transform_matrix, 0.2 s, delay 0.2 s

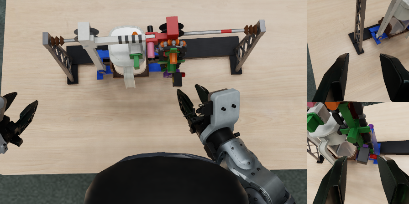R 250 -48 173, 82 43 -38, 30 -89 -35, 34. L 222 260 197, 75 -32 -57, -37 -93 3, 38. Camera 109 20 821, 18 0 -98, 2 -100 0
right matrix: 0.487 0.300 0.820 0.250 -0.175 -0.886 0.428 -0.048 0.856 -0.352 -0.379 0.173; gripper: 0.034
left matrix: 0.544 -0.368 0.754 0.222 -0.185 -0.929 -0.320 0.260 0.819 0.035 -0.573 0.197; gripper: 0.038

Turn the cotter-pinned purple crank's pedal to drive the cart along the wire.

right matrix: 0.503 0.157 0.850 0.251 -0.257 -0.912 0.320 -0.038 0.825 -0.379 -0.418 0.155; gripper: 0.035
left matrix: 0.540 -0.361 0.761 0.223 -0.193 -0.933 -0.305 0.265 0.819 0.018 -0.573 0.200; gripper: 0.039
